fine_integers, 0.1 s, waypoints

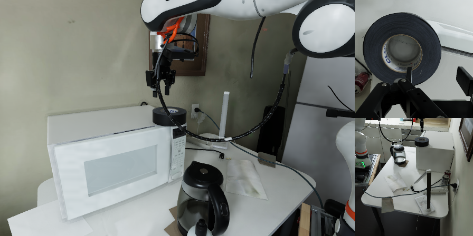R 669 28 430, 4 -3 -100, 6 100 -3, 65. Camera 191 545 551, 58 -76 -30, -79 -61 4
66921,2780,43050,916,31010,-474,6496

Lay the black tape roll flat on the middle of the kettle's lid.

66978,3643,40824,664,31425,-114,6446
